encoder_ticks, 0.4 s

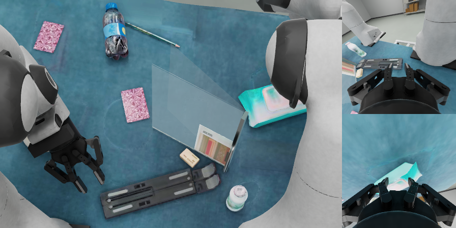R joints 4 30 -8 -115 1 111 -34, 450 -290 52, -55 -1 -83, -23 -96 16, 61. L joints -31 2 36 -166 -32 116 147, 149 168 72, -60 -52 -61, -47 85 -26, 36. Camera -113 -34 1219, 35 3 -93, 8 -100 0
2097,2384,1955,743,2061,3306,1663,61,1690,2075,2461,163,1680,3372,3720,36

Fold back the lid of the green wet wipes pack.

2081,2404,1990,757,2011,3286,1478,61,1692,2073,2462,160,1681,3373,3718,36
